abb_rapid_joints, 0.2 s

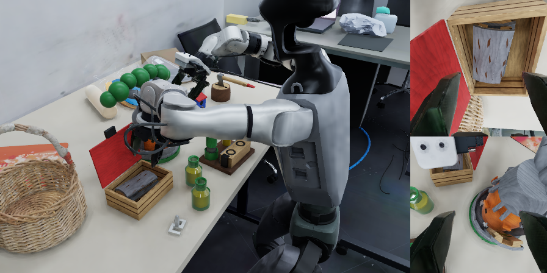R joints -80 -56 42 -4 53 53 40, 334 -24 181, 27 70 -66, 95 -29 8, 60. L joints -102 56 -91 -4 0 50 -78, 323 157 99, 15 21 -97, -98 16 -12, 58. Camera -125 688 609, 39 -74 -55, -88 -47 1
T_ROB_R: MoveAbsJ [-80.1,-56.1,41.9,-3.5,53.3,52.8,40.5], vmax, fine, tool0;
T_ROB_R: g_MoveTo 59.8;
T_ROB_L: MoveAbsJ [-102.3,56.1,-90.7,-3.7,-0.3,50.4,-77.7], vmax, fine, tool0;
T_ROB_L: g_MoveTo 57.6;

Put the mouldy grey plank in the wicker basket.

T_ROB_R: MoveAbsJ [-60.6,-60.5,35.1,-6.9,55.9,40.4,30.5], vmax, fine, tool0;
T_ROB_R: g_MoveTo 65.0;
T_ROB_L: MoveAbsJ [-105.3,57.4,-90.4,-3.5,-0.7,48.7,-80.9], vmax, fine, tool0;
